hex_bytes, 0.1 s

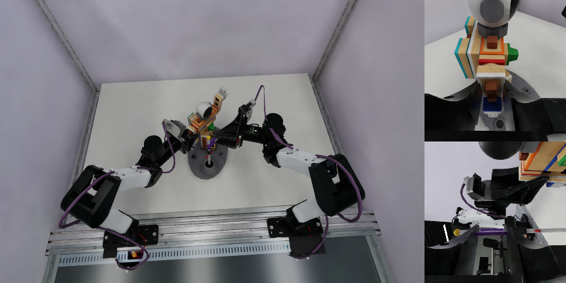R 11 733 451, -97 -2 23, 1 99 11, 43. L -83 815 517, 66 3 75, 75 0 -66, 31. Camera 974, -1 86 51, 100 1 0

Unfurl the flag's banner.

7F97DC800800800800FFF800800800800800800B64
